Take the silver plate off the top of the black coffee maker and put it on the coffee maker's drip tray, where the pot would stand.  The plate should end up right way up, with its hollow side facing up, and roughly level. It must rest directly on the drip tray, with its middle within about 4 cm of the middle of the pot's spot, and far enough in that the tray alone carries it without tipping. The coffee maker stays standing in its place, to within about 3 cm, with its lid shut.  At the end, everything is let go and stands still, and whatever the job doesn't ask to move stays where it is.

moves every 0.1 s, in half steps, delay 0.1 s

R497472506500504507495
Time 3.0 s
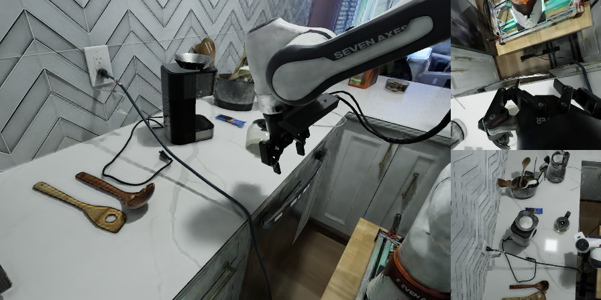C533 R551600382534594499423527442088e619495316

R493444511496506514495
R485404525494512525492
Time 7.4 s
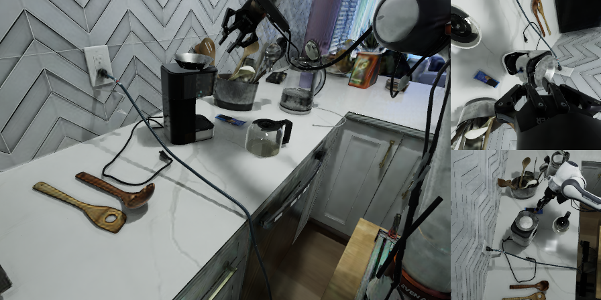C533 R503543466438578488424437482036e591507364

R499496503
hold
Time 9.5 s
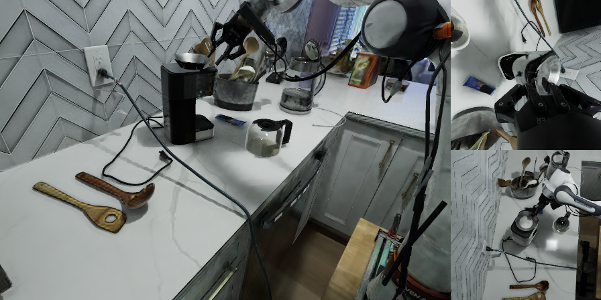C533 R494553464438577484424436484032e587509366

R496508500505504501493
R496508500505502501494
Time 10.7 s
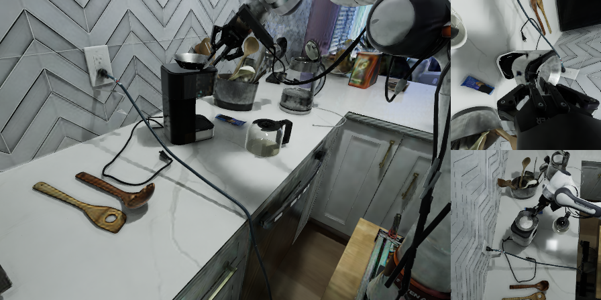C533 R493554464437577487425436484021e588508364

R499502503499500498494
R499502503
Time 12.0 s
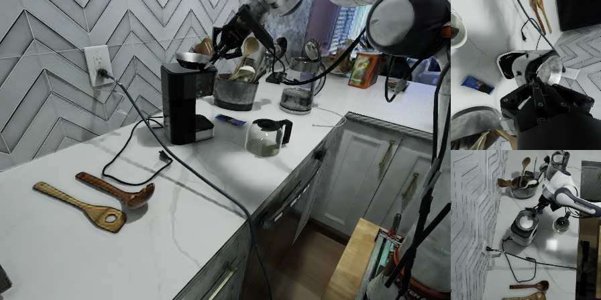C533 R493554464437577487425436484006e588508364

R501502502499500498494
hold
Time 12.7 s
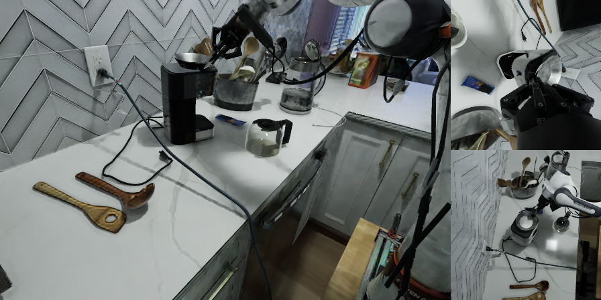C533 R493554464438577487424436484006e587508365

R518458503
R530438508
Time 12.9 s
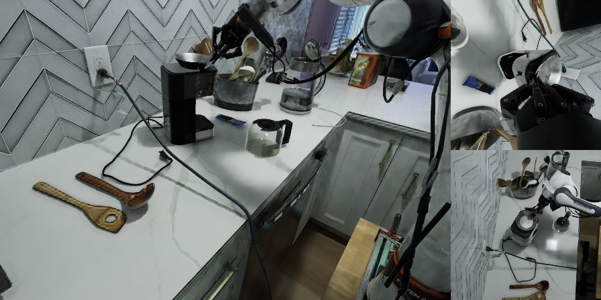C533 R494553464439578486424437484006e588509365

R526446505
R518460503
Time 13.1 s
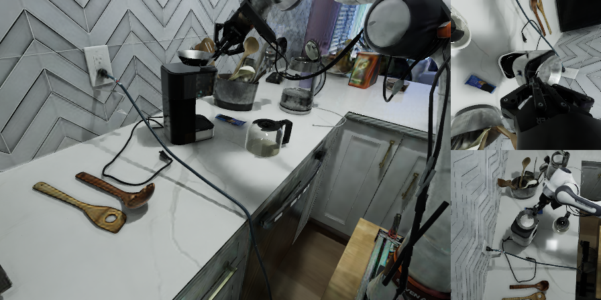C533 R496551465439578486424437484006e588509365

R506476499
R500484496
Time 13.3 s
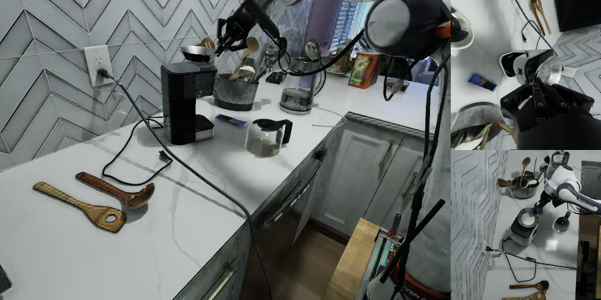C533 R498548466439578486424437484006e589509366

R497486495
R497488495
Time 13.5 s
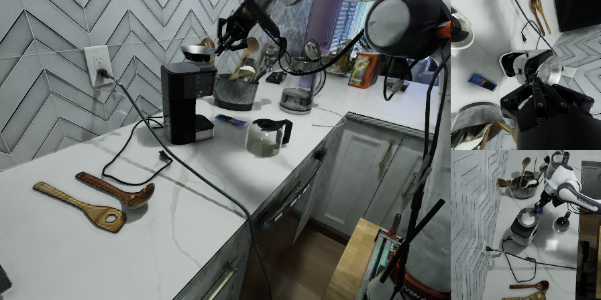C533 R498548465439578486424437484006e589509366

R497490495
R499494494
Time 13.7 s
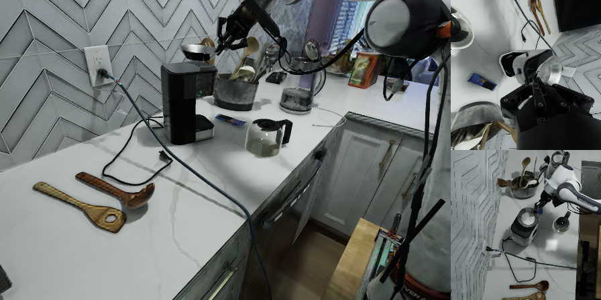C533 R497547466438578487424437484006e589509366

R499494494
R500496496
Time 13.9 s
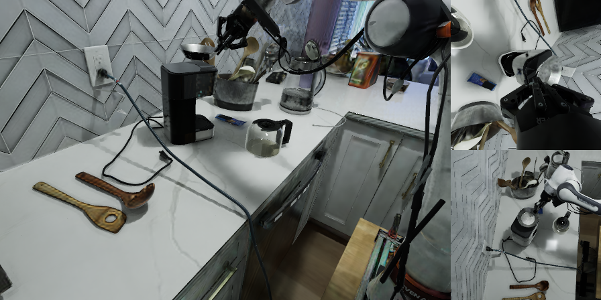C533 R497547465438578487424437484006e589509366

R502496496
hold
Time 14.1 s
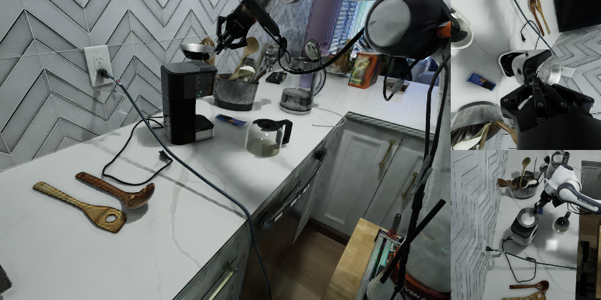C533 R497546465438578487424437484006e589508366

hold
hold
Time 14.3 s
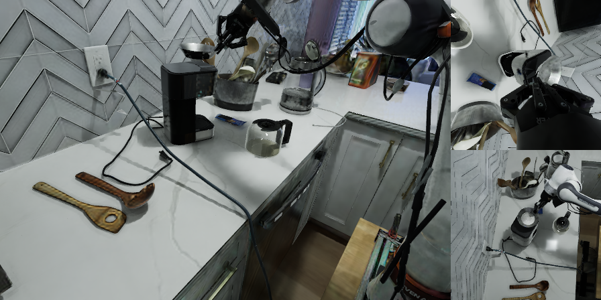C533 R497546465438577487424437484006e589508365

R501504497
R501504497
hold
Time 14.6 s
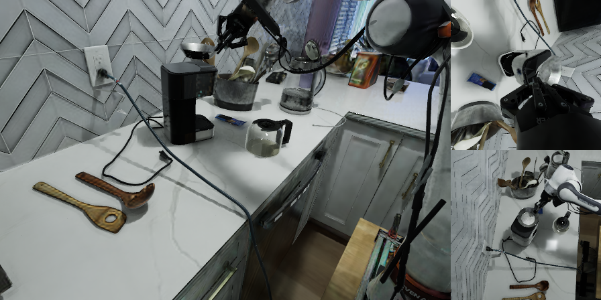C533 R497546465438578487424437484006e589508365

hold
hold
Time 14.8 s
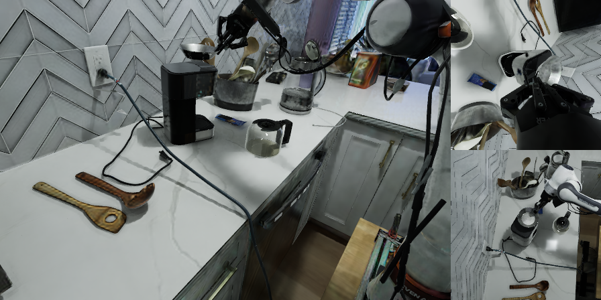C533 R497547465438578487424437484006e589508365

hold
hold
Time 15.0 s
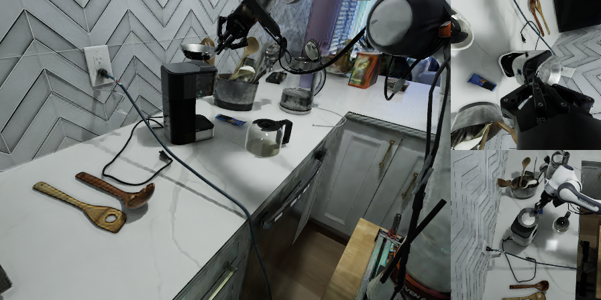C533 R497547465438578486424437484006e589508365

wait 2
R528498512
R554494522
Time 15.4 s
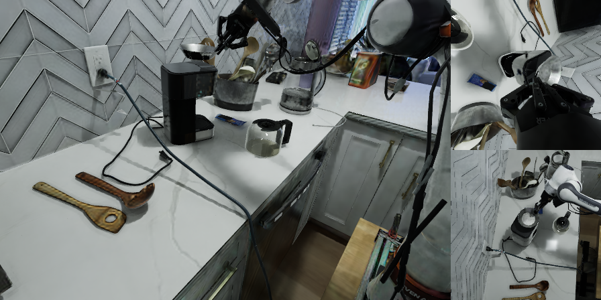C533 R498547465438577487424437484006e589508365

R556494521
R570494521
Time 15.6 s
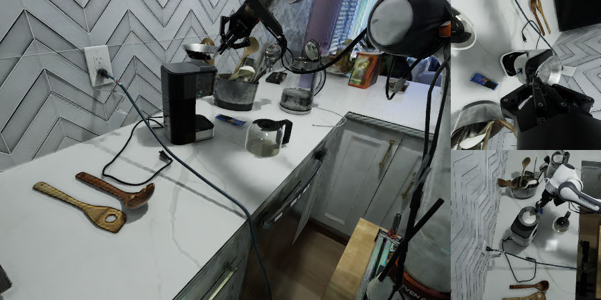C533 R501546466438578487424437485006e590508365

R578496519
R584498520
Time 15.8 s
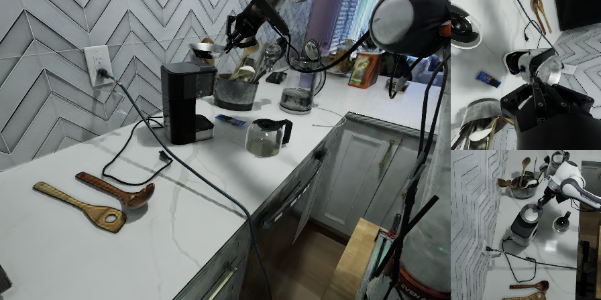C533 R506546468438578488424437485006e591507365

R591504521
R593510520
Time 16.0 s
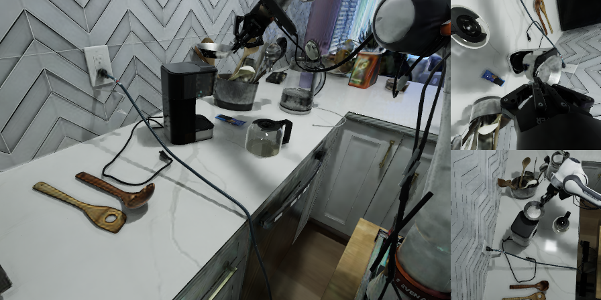C533 R513546470438578488424437485006e593507366

R590514519
R586526517
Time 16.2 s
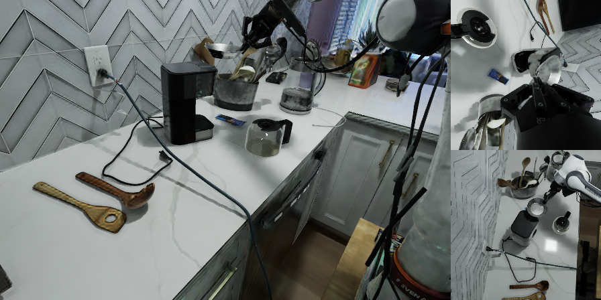C533 R520547472438578488424437485006e595507366

R581536515
R577542513
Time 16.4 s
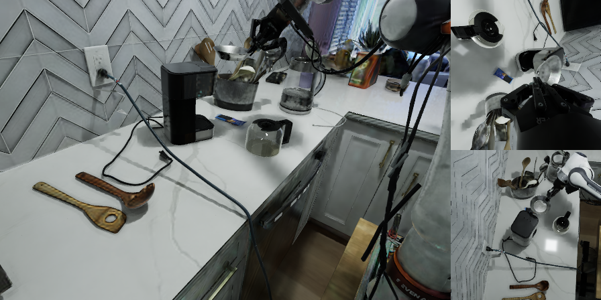C533 R527549474438578488424437485006e597506366

R561560509
R546572508499494503494
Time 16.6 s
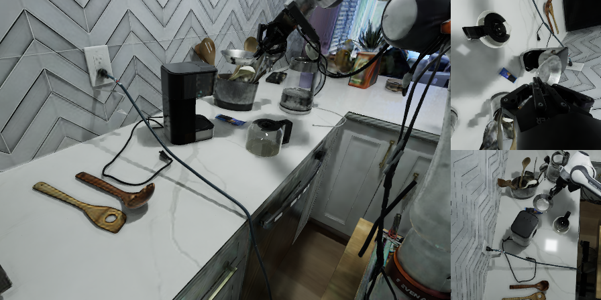C533 R533552475438578488424437485006e598506366

R534580506501494502494
R517588509502494503494
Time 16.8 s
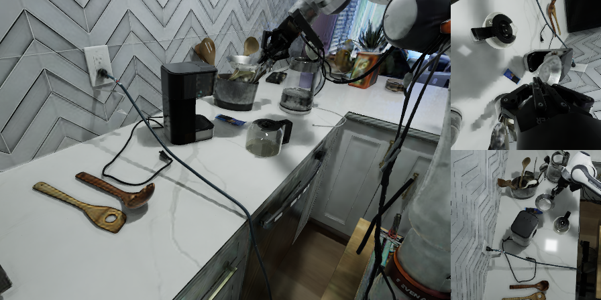C533 R537558475438577486424437485006e599506367

R504594514504496502494
R494596517505496501494
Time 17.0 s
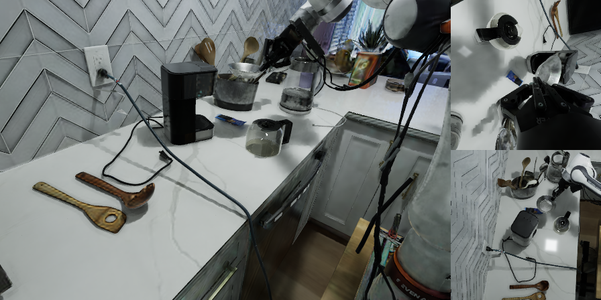C533 R538564475438577484424436485006e599506367

R481600518505496501494
R468600516505496501494
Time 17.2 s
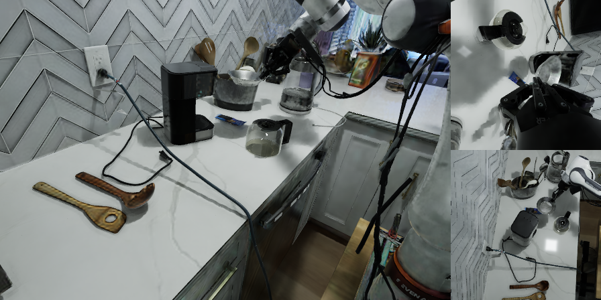C533 R539572475438577484425436484006e598507368

R462596515504496500494
R449590511504496500494
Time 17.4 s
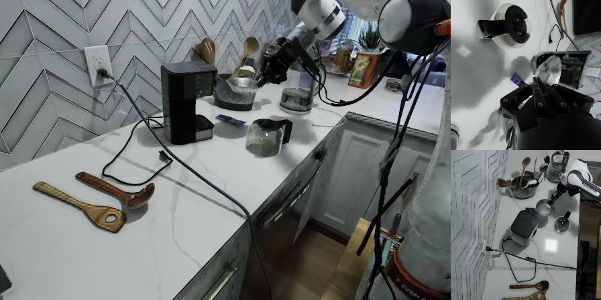C533 R536580474438577483425436483006e597508369

R439582510504496500494
R432574510505496501494
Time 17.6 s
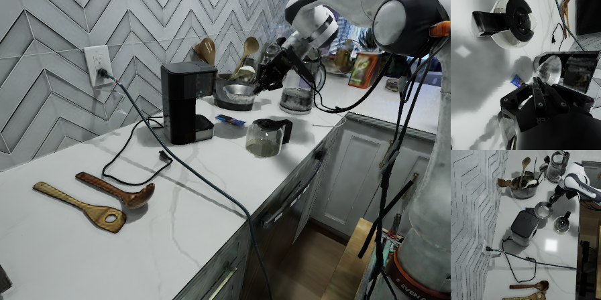C533 R534584474438577482425436483006e596509370

R422564506507494500494
R417558505507494500494
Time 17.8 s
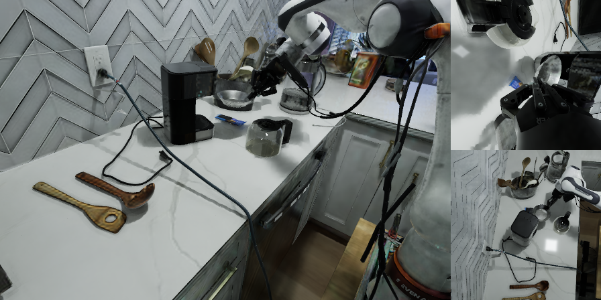C533 R529589473438577482425436482006e594510371

R414552504505496501494
R409546502505496501494
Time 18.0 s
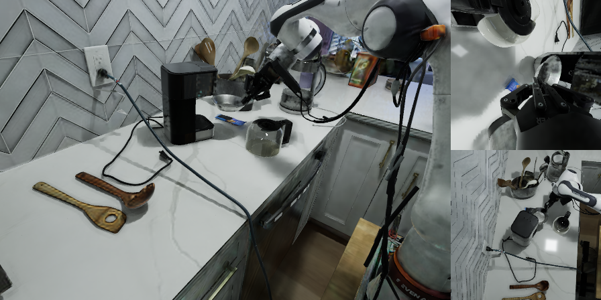C533 R523593472439577481426436481006e592511372

R408542501
R411536503504498500494
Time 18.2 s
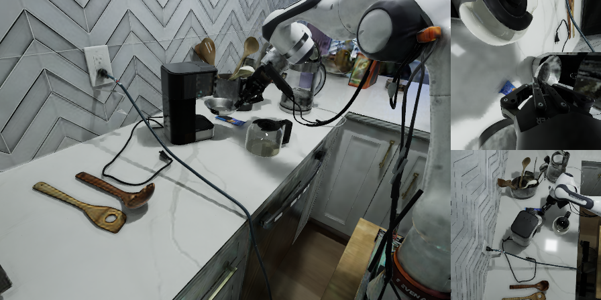C533 R516596470439577481426436480006e590512372

R420530505
R429524509
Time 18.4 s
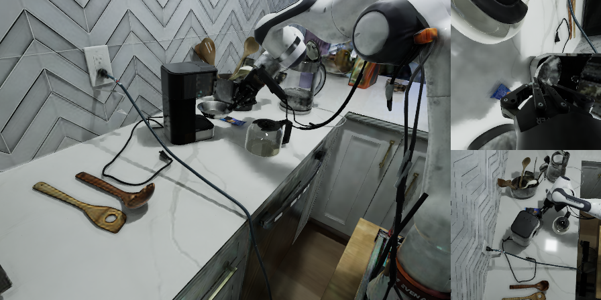C533 R510599468439577480426436478006e587513372

R438518513
R447516517
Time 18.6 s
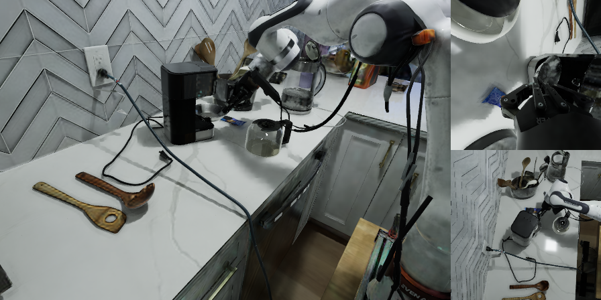C533 R505601466439577480426436478006e586514372

R456516519
R461514520
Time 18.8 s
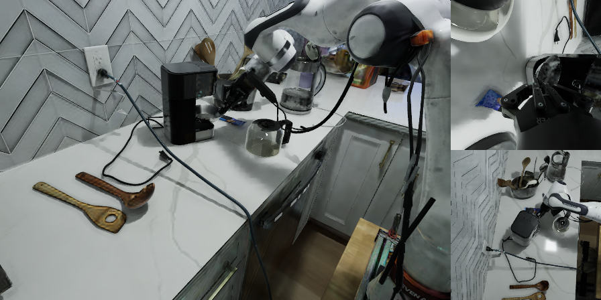C533 R502602466439577480426436478006e585515372

R465514520
R466514522
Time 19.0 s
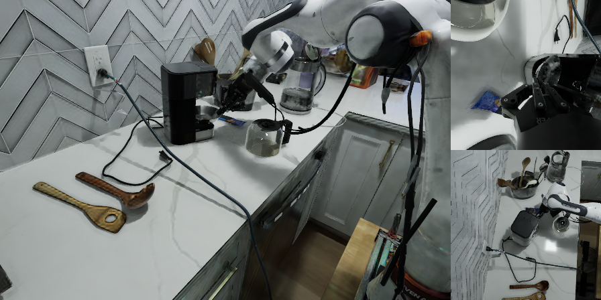C533 R501602465439577480426436478006e584515372

R468514521
R471516522
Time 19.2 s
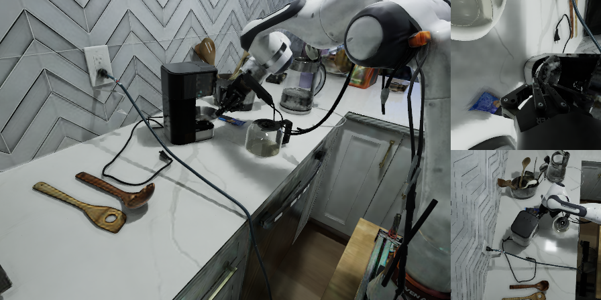C533 R500603465439577481426436478006e584515372

R475518521
R477516520
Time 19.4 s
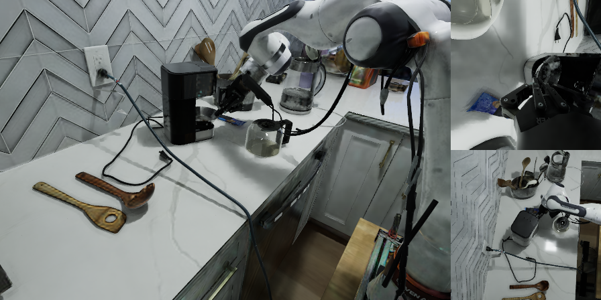C533 R500604465439577481426436478006e583515373

R480512521
R480508521
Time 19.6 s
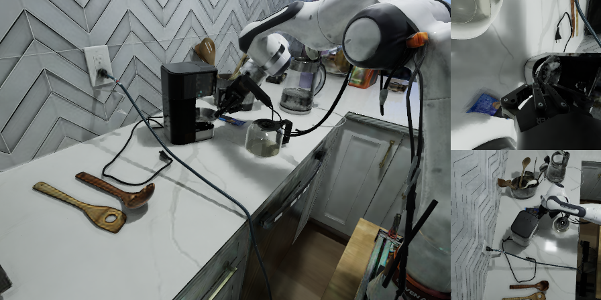C533 R499604465439577481426436478006e583516373

R480506521
R480506521
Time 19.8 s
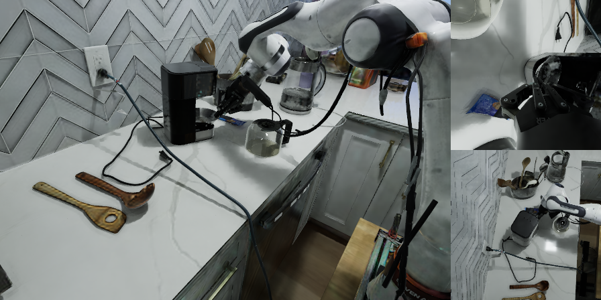C533 R499605465439577481426436478006e583516373

R480506521
R483506519
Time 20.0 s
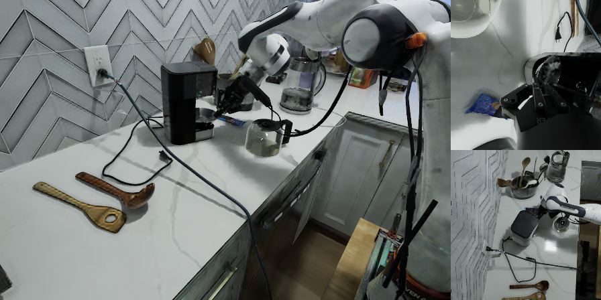C533 R499605466439577481426436478006e583516373

R491504517
R498502513
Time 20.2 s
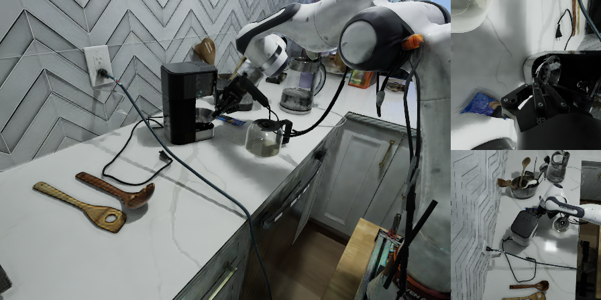C533 R497606467439577482426436478006e582518374

R502500508
R504498502
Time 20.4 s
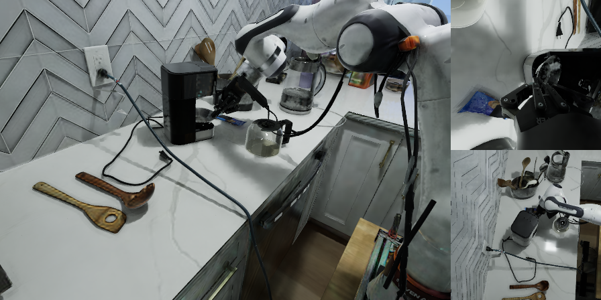C533 R496606468439577482426436478006e582518375

R502498496
R501498495
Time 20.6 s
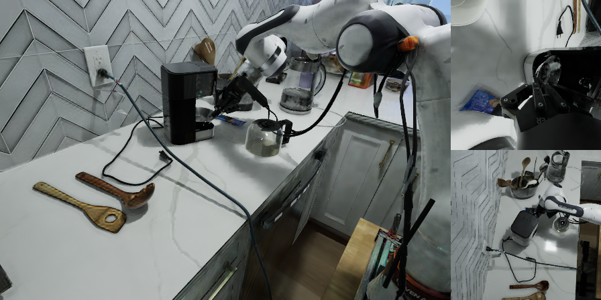C533 R497606469439577482426436478006e582518375

R500498493
R501498495
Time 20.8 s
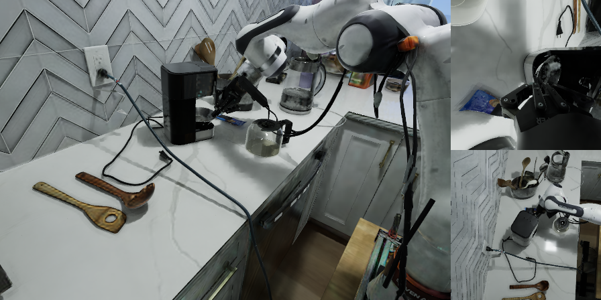C533 R497606469439577482426436478006e582518375

R503498494
R504498495
R504498495
R504498495
R504498495500498500524
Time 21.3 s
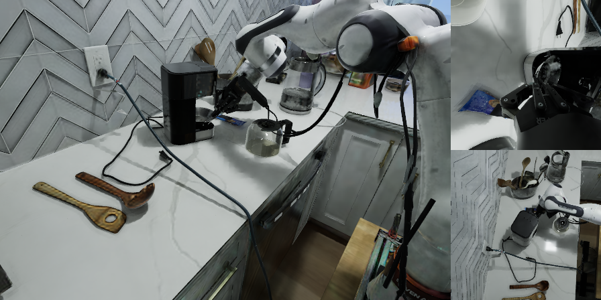C533 R497606469439577482426436478006e582518375

R504498495500498500524
R504498495500498500523
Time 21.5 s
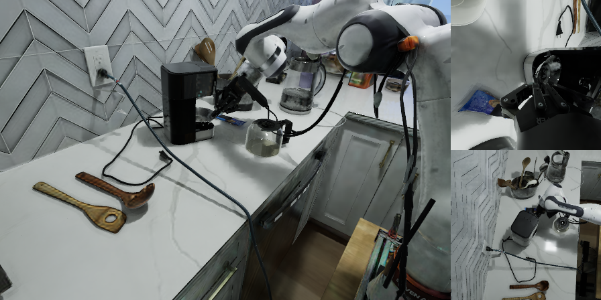C533 R496606469439577482426436478011e582518375

R504498495500498500514
R504500495499498498506
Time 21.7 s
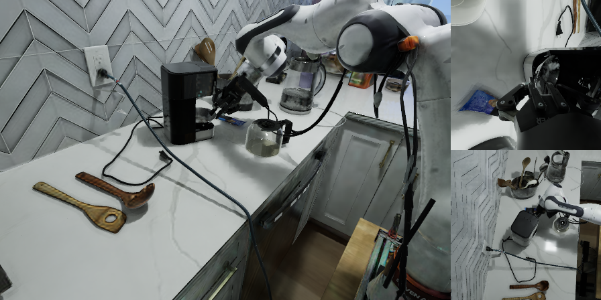C533 R496605469439577482426436478030e582518375

R504500495
R504502495
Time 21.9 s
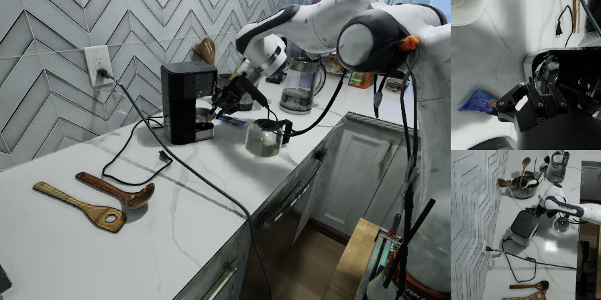C533 R496605469439577482426436478030e582518375

R504502495
R503502498
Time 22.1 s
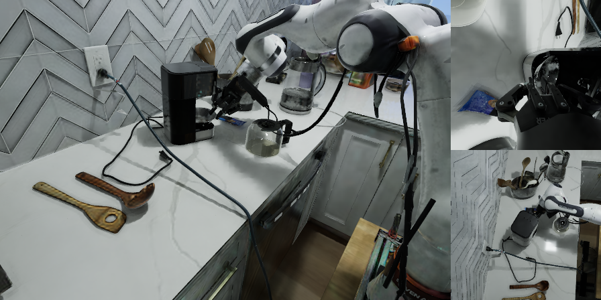C533 R496605468439577481426436478030e582518375

R503502498
hold
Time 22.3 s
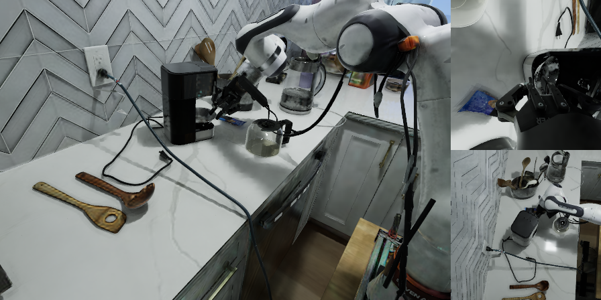C533 R497605468439577481426436478030e582518375

hold
R508492502
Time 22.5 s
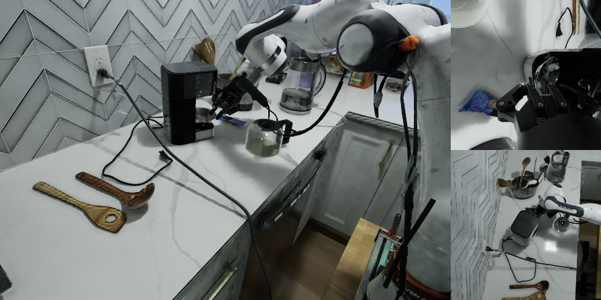C533 R497605468439577481426436478030e582518375

R515482505
R526468508500502500508
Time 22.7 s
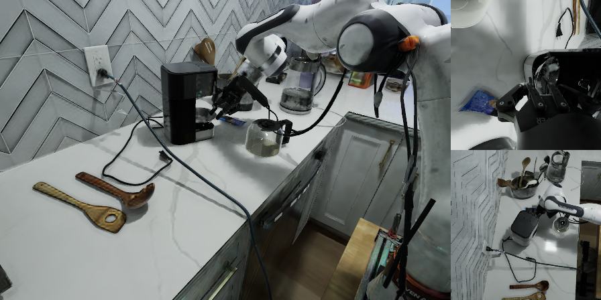C533 R497605468439577481426436477030e582518375

R534458510500502500508
R545442513500502500516
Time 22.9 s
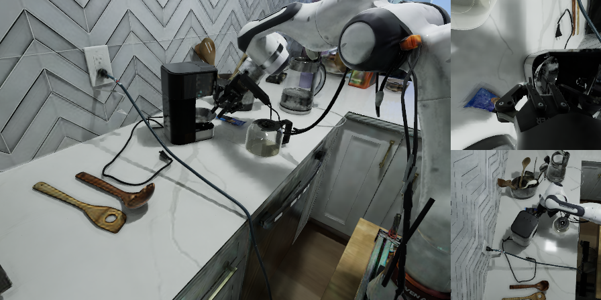C533 R499603469439577481426437477035e583517375

R553430515498502501510
R556424516498502501516
